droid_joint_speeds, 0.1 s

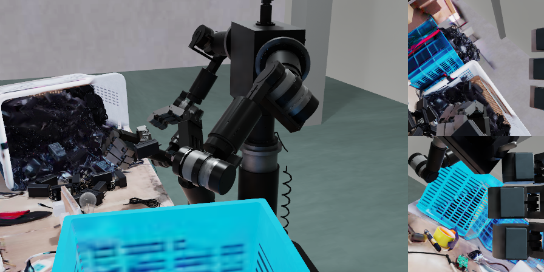R joints 119 -74 -141 -42 50 -58 54, 449 -5 279, -31 94 -16, -94 -29 15, 6, tips -113 -71 126, -95 -94 120, -62 -98 114, -40 -117 107. L joints -131 -40 -132 -89 -34 -108 77, 355 151 358, 75 -53 -39, 35 -18 92, 73, tips -110 56 137, -129 139 139, -104 158 137, -79 176 130. Torso joints 59. Base. Camera 513 1534 887, -19 -92 -34, -98 20 0

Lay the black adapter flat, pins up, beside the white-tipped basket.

[0.01, 0.20, -0.09, -0.08, -0.11, 0.03, -0.01, 0.96, 0.000, 0.000, 0.000, 0.000, 0.000, 0.000, 0.000, 0.000, 0.000, 0.000, 0.000, 0.000, 0.02, 0.11, 0.06, -0.09, 0.12, -0.02, 0.08, 0.36, 0.000, 0.000, 0.000, 0.000, 0.000, 0.000, 0.000, 0.000, 0.000, 0.000, 0.000, 0.000, 0.000, 0.000, 0.000, 0.00]
